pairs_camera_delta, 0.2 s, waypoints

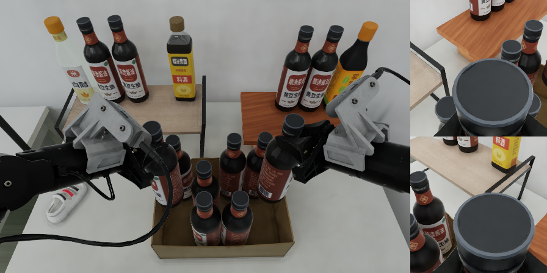R 144 3 449, -59 -22 78, 74 -54 40, 28. L -87 14 453, 65 -16 75, 68 56 -47, 28. Camera 708, -4 -61 -79

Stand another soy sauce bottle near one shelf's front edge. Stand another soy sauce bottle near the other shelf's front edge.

R: position x=+61 y=-68 z=-33 rotation rx=+8.6 ry=+7.3 rz=+11.8 grip=-15 | L: position x=-49 y=-62 z=-44 rotation rx=+5.5 ry=-5.2 rz=-10.8 grip=-15
